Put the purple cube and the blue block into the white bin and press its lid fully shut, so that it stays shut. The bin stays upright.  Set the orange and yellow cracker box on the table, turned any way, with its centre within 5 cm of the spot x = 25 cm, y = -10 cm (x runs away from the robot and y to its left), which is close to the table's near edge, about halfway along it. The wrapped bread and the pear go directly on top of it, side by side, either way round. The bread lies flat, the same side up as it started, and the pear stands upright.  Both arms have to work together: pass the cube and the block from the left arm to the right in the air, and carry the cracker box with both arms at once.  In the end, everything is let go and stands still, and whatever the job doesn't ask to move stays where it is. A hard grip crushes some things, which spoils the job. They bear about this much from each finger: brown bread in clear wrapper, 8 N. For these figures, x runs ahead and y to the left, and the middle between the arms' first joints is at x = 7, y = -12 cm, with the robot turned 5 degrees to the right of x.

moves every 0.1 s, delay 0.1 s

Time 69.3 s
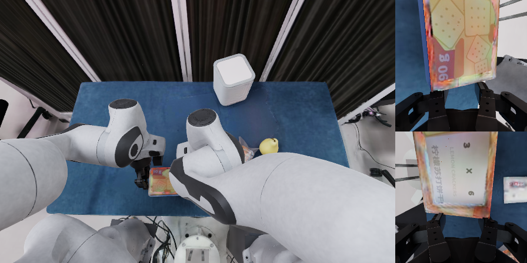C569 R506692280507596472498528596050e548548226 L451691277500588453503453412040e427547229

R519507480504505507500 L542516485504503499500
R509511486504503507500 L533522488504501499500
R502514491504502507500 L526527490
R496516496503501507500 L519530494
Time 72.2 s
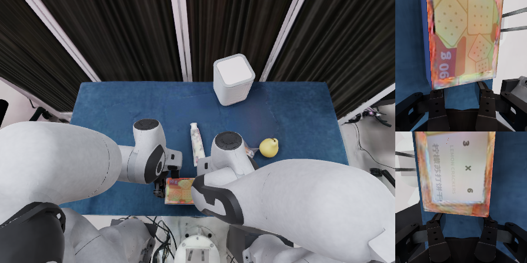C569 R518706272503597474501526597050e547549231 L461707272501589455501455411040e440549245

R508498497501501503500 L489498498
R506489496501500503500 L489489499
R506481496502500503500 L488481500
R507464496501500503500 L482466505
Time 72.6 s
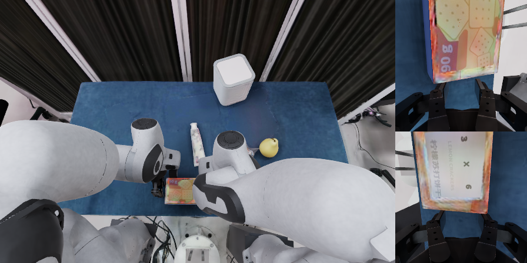C569 R519706273502597474502526597050e548549230 L459707272500589455500455411040e438549244

R508449497502500503500 L478453510
R510451502503502503535 L471451516503499500500
R513460508505504503535 L467454519504498500500
R515473509505505502533 L467464518504498500500
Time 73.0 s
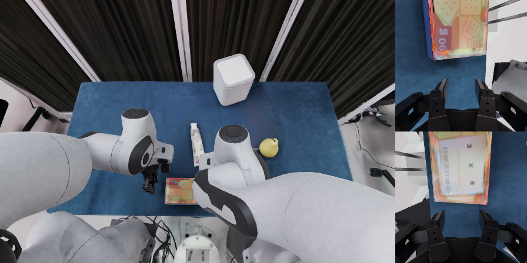C569 R519696274501597474502526596058e552547220 L453697276499589453498453412040e430547235

R521488516505509500521 L464471518503499501500
R525497522505512499510 L462476518
R526501528506514499500 L461479519
R527503535507516499500 L459479521
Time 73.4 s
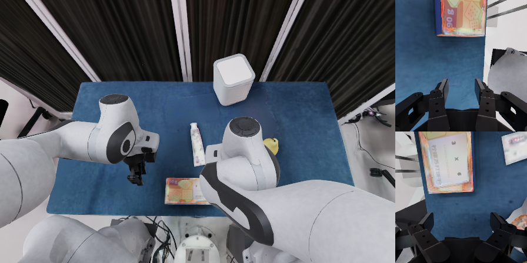C569 R523691278500598478509522597085e555547214 L445688281501589455500455411040e425547226

R526504539507517499500 L458479521
R524506539506516499500 L459479520
R522508540506516498500 L459479520
R521510540505516498500 L458479521
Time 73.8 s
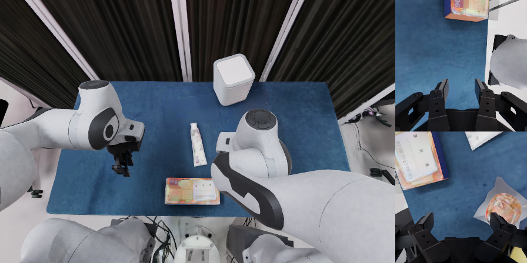C569 R531691290498599487527513596085e555547217 L433682289501589455500455411040e424548225

R518510534505514499500 L463483518
R516512530505514499500 L462483518
R515512525505514499500 L463485517
R512511519504511499500 L468489513500502503500
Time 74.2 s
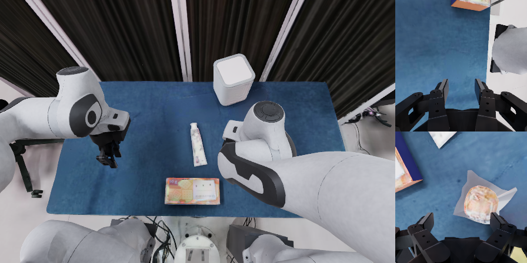C569 R536692299498600492539508592085e554547223 L425676294502590456500456410040e423548225

R510513516503510499500 L470492512500502503500
R509514515503508499500 L472494511499502503500
R509514514503508499500 L474496510499502503500
R508512511502506500500 L477499507498502503500
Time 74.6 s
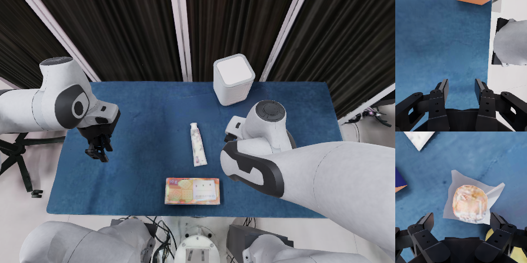C569 R539695305500600496549503587085e554548229 L418671299503591458499458409040e422548225

R507512508502505500500 L479500506498502504500
R506512506502504500500 L480501505498502504500
R505512505502504500500 L481501505498502504500
R505512504502504500500 L481501505498502503500
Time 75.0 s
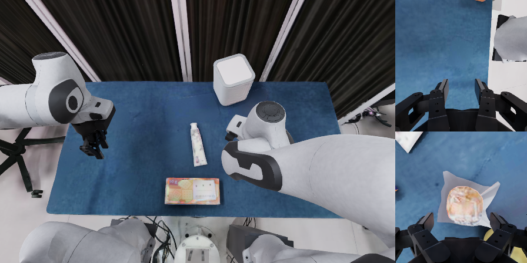C569 R540698307500600498553502585085e554549233 L415670301503591458499458409040e423548226

R505510504501504500500 L482501504498502503500
R505510503501504500500 L482501504498502503500
R505510503502504499500 L482501504498502504500
R505509503502503499500 L484502503498502504500
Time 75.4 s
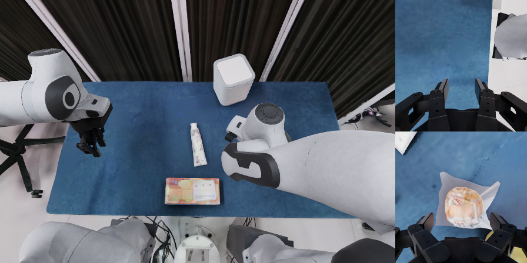C569 R540700307500600499556501583085e554550236 L413669302503590458499458409040e423548227

R504507502 L485503501499502504500
R504505501 L487504500499502503500
R504503502 L488504499499502503500
R504503502 L488504499499501503500
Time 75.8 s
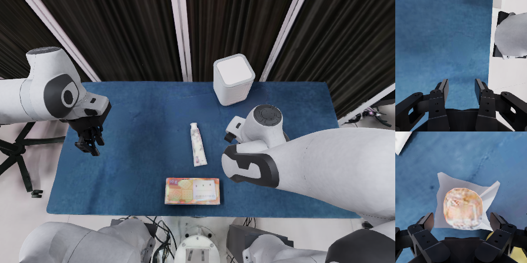C569 R540701307501600499557500582085e553550237 L412668303503590457499457409040e423548228

R504502502 L488504500499501503500
R504503501 L491504500499501503500
R503502500 L495503501
R501502499 L498502502
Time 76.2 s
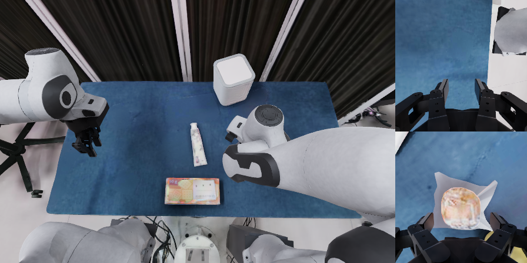C569 R541702308501600500558500582085e554550238 L409669302501590457499457410040e423548228

L501502503
L502501503
L502501502
hold
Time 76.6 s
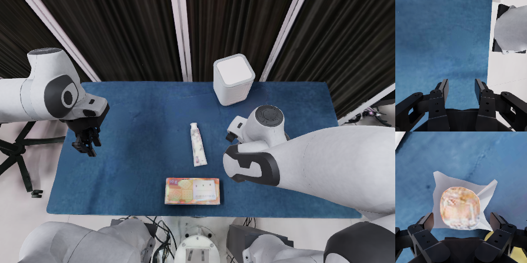C569 R541702308501600500558500581085e554550238 L409669302499590456499456410040e423548230

hold
hold
hold
hold
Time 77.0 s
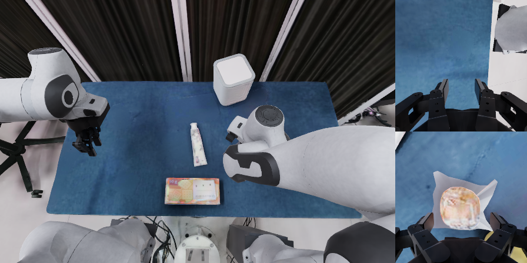C569 R541702308501600500558500581085e554550238 L409669303499590456499456410040e423548230

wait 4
R499505499
R499511499
R499518499
R499525500
R499526501
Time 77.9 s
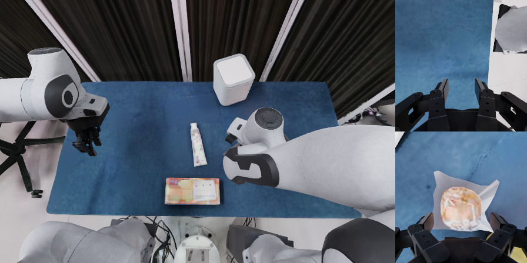C569 R541704307501600501557499582085e553551240 L409669303499590456499456410040e423548230

R499526501
R499521503
R500516505
R500510506
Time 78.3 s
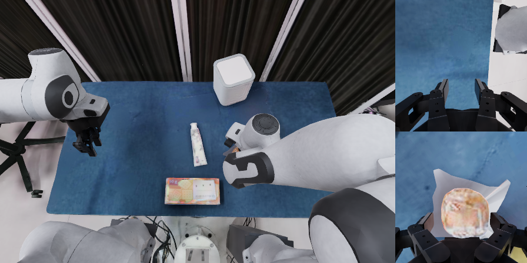C569 R541710306500600501557499582085e553553246 L409670303499590456499456410040e423548230

R500505508
R500503508
R500502508
R501502507500500500482
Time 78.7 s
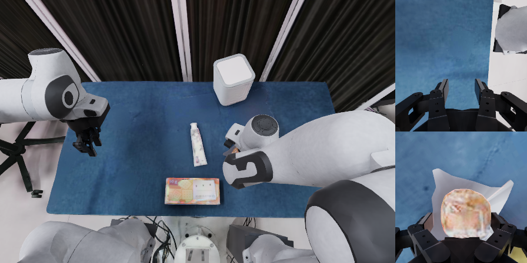C569 R541712306500600500557499582085e553554248 L409670303499590456499456410040e423548230

R501503506499500500482
R501503504499500500483
R501503501
R501503500
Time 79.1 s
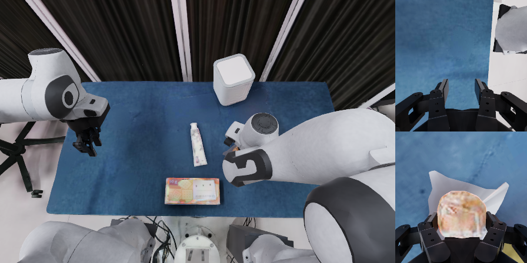C569 R541711308500600501558499582067e552554249 L409670303499590456499456410040e423548230

R501502499
R501502499
hold
hold
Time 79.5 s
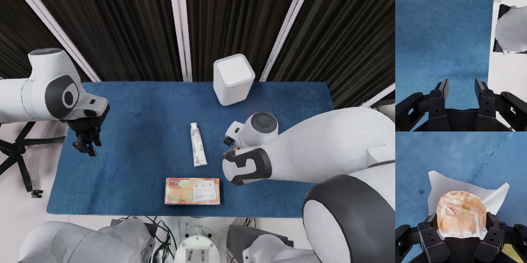C569 R541712308500600500558500582067e552555250 L409670303499590456499456410040e423548230

hold
hold
R501491499
R501481499
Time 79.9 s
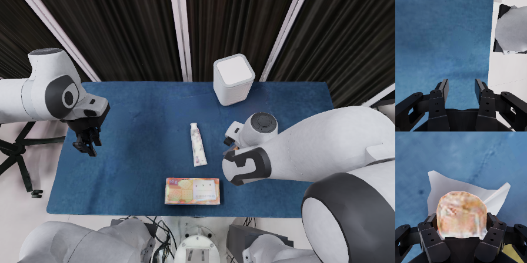C569 R541712308500600500558500582067e552555250 L409670303499590456499456410040e423548230

R501465499
R500448499
R495438497
R490433493503500501500
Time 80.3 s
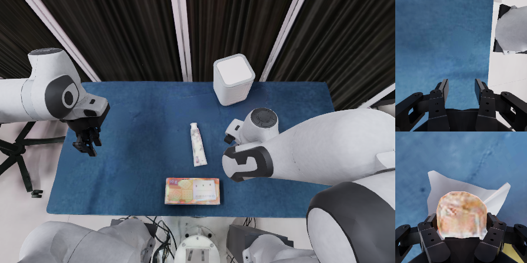C569 R541708308501600497557502582067e553553246 L409669303499590456499456410040e423548230

R478443484503500502500
R468456475503500502500
R462469468503500502500
R457479463
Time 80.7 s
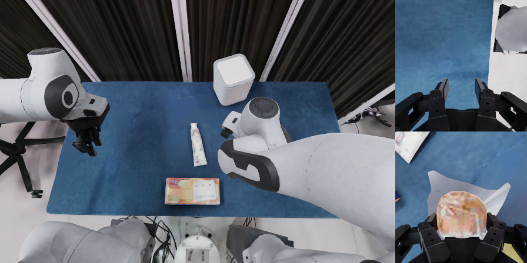C569 R535694307501600498557501582067e553549231 L409669303499590457499457410040e423548229

R456485462
R457487463502502501500
R470488471502503501500
R471487472502503501500
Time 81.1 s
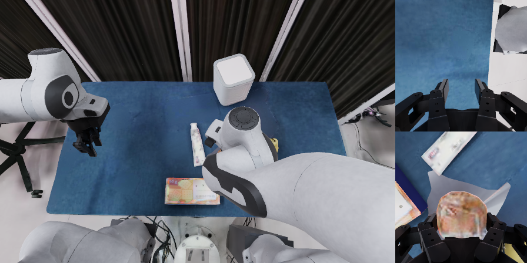C569 R522693299501600498555501583067e551548225 L409669303499590457499457410040e423548229

R470486472502503501500
R464486469502503501500
R471487473503503501500
R470486472503503501500
